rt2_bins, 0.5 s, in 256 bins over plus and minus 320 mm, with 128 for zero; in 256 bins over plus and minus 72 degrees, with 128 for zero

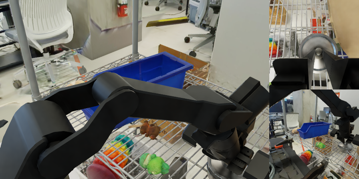R 572 -57 58, 53 5 -85, 9 -100 0, 14. Camera 150 -241 509, 53 66 -54, 78 -63 0

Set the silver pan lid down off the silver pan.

0 139 153 149 127 117 127 255
